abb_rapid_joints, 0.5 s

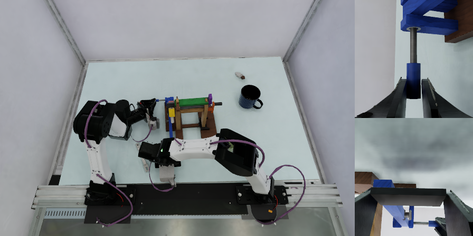R joints 74 119 82 -44 23 -111, 209 76 32, 42 3 -91, -7 100 0, 56. L joints -9 118 36 68 45 85, 427 140 58, 56 -81 -18, -33 -2 -94, 12. Camera -185 7 961, 50 2 -87, 0 -100 -3
T_ROB_R: MoveAbsJ [74.3,119.5,81.6,-43.7,22.9,-111.5], vmax, fine, tool0;
T_ROB_R: g_MoveTo 55.8;
T_ROB_L: MoveAbsJ [-8.8,118.3,36.0,67.5,45.1,84.7], vmax, fine, tool0;
T_ROB_L: g_MoveTo 11.5;

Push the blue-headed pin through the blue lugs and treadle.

T_ROB_R: MoveAbsJ [74.9,120.5,79.6,-40.1,25.0,-111.2], vmax, fine, tool0;
T_ROB_R: g_MoveTo 71.5;
T_ROB_L: MoveAbsJ [-10.4,119.8,36.0,70.6,43.7,84.9], vmax, fine, tool0;
T_ROB_L: g_MoveTo 0.0;
